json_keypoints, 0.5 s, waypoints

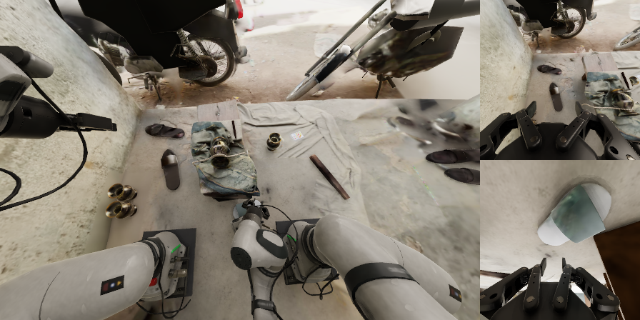R 175 -132 115, 52 -34 -78, 50 86 -4, 40. L 351 360 550, 49 0 -87, -1 -100 -1, 89. Camera 97 5 864, 40 -7 -91, -7 -100 5
{"right": {"points": [113.0, -90.7, 209.0, 160.1, -157.7, 116.3, 190.4, -105.6, 113.7]}, "left": {"points": [292.0, 359.5, 654.4, 350.0, 304.9, 549.3, 351.1, 414.1, 550.0]}}

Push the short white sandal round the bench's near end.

{"right": {"points": [109.4, -89.6, 206.6, 158.5, -156.8, 115.2, 188.2, -105.1, 112.6]}}
